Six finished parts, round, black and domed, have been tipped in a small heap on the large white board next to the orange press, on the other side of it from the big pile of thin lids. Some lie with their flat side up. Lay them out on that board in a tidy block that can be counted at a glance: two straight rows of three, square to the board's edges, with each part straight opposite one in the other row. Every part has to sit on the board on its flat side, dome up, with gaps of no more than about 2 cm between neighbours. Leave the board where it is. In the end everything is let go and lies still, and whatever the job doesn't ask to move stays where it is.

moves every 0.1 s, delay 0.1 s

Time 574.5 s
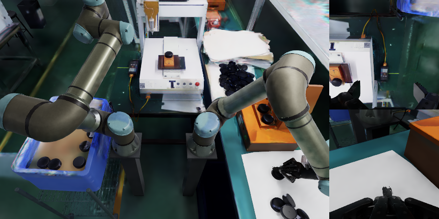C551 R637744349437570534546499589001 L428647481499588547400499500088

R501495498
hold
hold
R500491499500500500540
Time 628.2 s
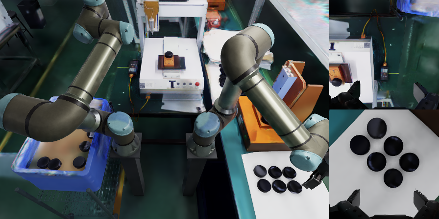C551 R652715324500600500574500568087 L428647481499588547400499500087

hold
hold
hold
hold
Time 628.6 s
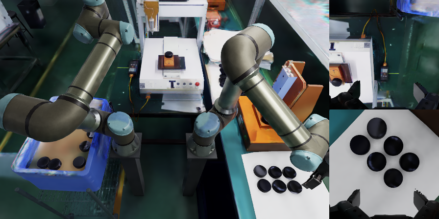C551 R652715324500600500574500568087 L428647481499588547400499500087

hold
hold
hold
hold
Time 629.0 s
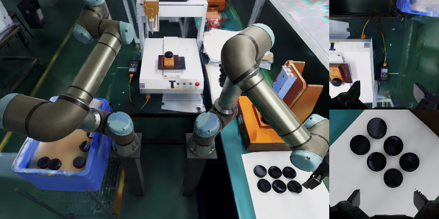C551 R652715324500600500574500568087 L428647481499588547400499500087

done
